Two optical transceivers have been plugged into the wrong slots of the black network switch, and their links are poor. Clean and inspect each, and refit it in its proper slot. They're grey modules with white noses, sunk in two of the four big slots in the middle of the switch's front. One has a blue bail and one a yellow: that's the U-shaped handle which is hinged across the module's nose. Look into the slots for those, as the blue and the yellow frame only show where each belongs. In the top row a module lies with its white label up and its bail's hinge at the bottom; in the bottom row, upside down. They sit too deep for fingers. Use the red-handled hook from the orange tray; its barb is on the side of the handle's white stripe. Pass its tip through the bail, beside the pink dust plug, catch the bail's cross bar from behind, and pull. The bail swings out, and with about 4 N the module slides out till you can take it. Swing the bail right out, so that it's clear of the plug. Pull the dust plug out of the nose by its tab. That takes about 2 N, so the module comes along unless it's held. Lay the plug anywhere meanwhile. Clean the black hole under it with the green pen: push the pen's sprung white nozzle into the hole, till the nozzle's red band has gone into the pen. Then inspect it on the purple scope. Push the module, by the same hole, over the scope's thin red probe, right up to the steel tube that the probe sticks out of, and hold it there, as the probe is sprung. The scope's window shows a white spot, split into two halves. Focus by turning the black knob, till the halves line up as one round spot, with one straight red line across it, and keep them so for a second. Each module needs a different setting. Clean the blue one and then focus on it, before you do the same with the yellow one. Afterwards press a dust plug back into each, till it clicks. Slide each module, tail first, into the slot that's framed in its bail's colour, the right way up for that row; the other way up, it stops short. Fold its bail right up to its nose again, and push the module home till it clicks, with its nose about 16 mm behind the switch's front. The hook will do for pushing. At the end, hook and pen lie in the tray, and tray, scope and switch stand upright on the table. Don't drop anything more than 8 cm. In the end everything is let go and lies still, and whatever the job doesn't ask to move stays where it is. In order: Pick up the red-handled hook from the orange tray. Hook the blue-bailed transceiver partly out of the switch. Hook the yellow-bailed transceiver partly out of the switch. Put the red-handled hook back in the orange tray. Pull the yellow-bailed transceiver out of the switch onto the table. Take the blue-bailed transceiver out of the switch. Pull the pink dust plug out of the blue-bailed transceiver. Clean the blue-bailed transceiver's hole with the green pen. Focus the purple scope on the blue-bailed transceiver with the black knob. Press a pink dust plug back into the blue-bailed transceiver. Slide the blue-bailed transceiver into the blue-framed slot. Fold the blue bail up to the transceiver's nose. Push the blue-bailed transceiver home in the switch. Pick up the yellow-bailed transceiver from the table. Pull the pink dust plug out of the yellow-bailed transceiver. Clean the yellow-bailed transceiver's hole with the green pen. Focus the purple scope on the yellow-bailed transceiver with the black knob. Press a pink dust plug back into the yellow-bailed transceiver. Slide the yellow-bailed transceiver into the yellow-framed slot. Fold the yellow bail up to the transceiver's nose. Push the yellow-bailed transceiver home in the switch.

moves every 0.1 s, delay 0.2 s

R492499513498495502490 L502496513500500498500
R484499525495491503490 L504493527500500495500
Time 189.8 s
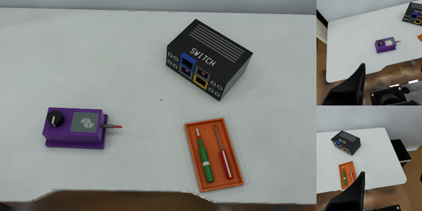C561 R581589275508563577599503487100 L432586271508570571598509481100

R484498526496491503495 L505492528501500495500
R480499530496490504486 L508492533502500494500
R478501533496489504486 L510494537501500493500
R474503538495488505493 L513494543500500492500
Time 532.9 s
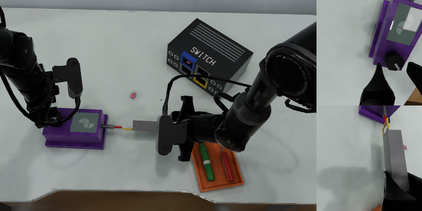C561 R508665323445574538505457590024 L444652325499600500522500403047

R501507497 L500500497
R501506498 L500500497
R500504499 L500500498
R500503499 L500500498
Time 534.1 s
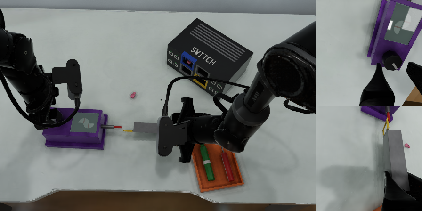C561 R509667322446575537504458591024 L444652324500600500523500403047

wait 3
R497498498
R494496495
R491495497
R491495500
R491494504
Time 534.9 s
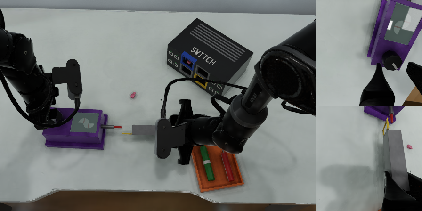C561 R507667320446576535502459591024 L444652324500600500523500403047

R491493505
R491494505
R491494504
R493494504
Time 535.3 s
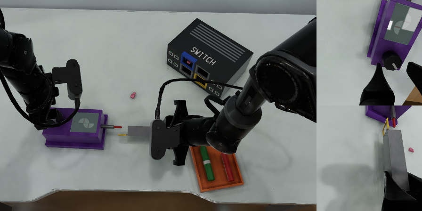C561 R505667321446576535502459591024 L444652324500600500523500403047

R496495503
R498495503
R499495503
R499495503
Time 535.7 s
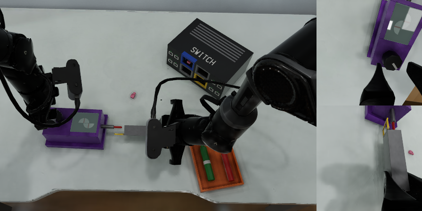C561 R503667321446576536502459591024 L444652324500600500523500403047

R499495503
R499495503
R499495503
R499496503
R499497502
R500498501
R500498501
R500498501
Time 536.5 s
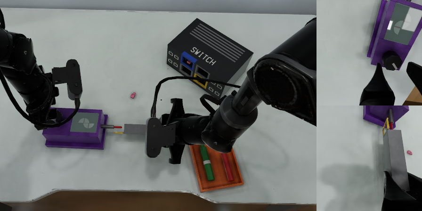C561 R503666321446576537503458591024 L444652324500600500523500403047

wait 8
R499500502
R497500503
R497500503
R498500502
hold
hold
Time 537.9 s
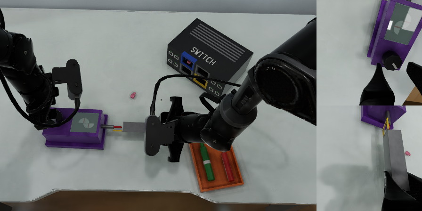C561 R503665322446576537504458591024 L444652324500600500523500403047

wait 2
R496502501
R492502501
R489502501
R488503499
R490503498
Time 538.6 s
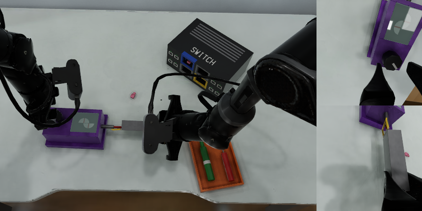C561 R501665323446576537503458591024 L444652324500600500523500403047

R490502498
R488499499
R488500499
R488500499
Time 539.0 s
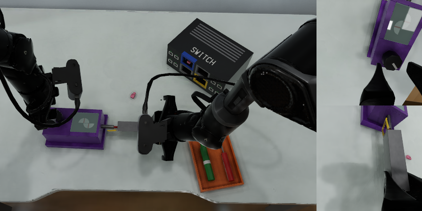C561 R499666323447576537503458591024 L444652324500600500523500403047

R491500499
R494500499
R495500499
R495500499
